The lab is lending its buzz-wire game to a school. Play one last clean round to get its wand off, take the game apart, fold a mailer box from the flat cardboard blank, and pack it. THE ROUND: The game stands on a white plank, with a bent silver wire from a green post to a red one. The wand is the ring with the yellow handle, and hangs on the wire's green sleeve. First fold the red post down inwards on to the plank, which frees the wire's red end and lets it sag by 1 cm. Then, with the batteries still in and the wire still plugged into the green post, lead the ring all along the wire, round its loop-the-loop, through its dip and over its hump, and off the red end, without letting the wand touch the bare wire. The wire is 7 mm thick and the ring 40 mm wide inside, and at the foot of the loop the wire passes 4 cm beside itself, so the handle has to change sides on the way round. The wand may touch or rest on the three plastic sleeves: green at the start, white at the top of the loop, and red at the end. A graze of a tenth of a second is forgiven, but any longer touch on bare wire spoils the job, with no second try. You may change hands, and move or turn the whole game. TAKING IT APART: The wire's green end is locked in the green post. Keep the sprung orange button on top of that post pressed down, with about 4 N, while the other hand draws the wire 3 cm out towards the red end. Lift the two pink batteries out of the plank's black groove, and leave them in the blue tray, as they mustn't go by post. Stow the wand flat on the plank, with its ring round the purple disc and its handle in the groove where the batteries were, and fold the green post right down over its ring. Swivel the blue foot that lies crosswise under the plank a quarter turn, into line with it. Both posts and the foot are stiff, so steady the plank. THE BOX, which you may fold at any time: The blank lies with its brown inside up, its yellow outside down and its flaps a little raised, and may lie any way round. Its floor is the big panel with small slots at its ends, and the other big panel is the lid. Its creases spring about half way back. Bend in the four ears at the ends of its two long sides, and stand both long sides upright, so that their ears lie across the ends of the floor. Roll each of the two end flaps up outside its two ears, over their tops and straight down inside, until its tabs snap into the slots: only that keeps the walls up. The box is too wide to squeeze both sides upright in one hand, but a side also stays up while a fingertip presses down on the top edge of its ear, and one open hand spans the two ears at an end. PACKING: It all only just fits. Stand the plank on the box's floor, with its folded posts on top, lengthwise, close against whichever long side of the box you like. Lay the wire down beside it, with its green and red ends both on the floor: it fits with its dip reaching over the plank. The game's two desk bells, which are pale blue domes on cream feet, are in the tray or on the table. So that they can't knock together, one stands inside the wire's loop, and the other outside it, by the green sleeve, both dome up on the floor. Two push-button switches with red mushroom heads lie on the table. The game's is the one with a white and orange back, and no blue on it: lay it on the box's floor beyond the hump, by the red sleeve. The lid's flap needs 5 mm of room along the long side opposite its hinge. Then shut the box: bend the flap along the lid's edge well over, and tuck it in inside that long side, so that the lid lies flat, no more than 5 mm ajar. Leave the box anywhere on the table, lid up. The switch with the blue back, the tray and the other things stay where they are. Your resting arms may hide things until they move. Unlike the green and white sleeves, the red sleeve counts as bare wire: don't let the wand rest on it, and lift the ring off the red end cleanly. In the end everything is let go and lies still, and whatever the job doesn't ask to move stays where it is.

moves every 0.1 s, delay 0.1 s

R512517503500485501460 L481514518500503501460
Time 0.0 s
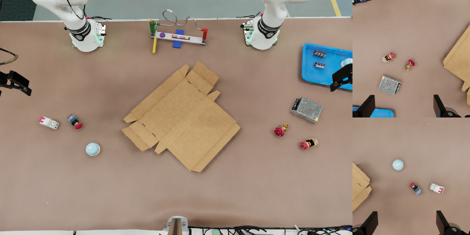C569 R371648327500600498400500497091e365595446 L625640323503600498401503517090e626595442

R524533507499470502460 L462528535500505501460
R534549508499459503460 L447541551499507502460
R538557511500455503460 L441546563499508502460
R537559513500454503460 L442548570498508501460
R534558512500454503460 L446548571498508501460
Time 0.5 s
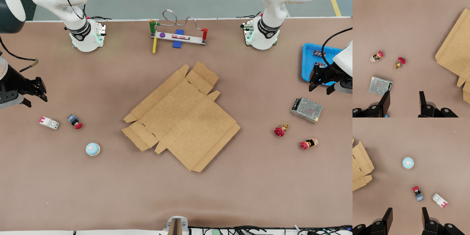C569 R383665328501600499411500454035e367595446 L608653334502600499403502526039e624592452

R532556512499454503466 L448548570498508501461
R532555512499455503482 L449548568498508502477
R533555511499454503491 L450548565498507502490
R533555510499454503500 L450548564498507502500
R534556508499454502500 L450547562498507501500
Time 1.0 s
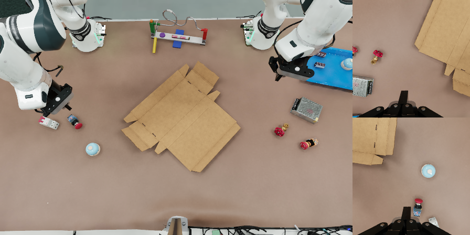C569 R397687332500600499451500413001e369595445 L587671357502600500407502537000e624590469

R534556507499454502500 L450546562498507501500
R534556507500454502500 L450545561498507501500
R535556507500454502500 L450545560498508502500
R536556506500454502500 L450547558499508502500
R536556505499454501500 L449549556500508502500
